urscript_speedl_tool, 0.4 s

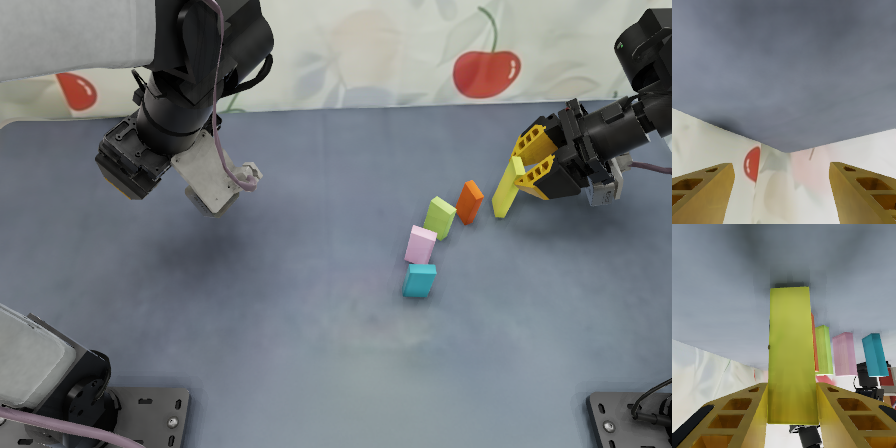R 236 452 385, -71 70 3, -3 1 -100, 29. L -207 411 367, -47 84 28, -51 0 -86, 61. Camera 537, 0 83 56, 100 -1 0

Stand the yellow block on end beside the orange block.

speedl(in_tool([0.001, -0.001, -0.001, 0.01, 0.00, 0.00]), a=5) # right
rq_move(255) # right
speedl(in_tool([0.000, 0.000, 0.000, 0.00, 0.00, 0.00]), a=5) # left
rq_move(89) # left
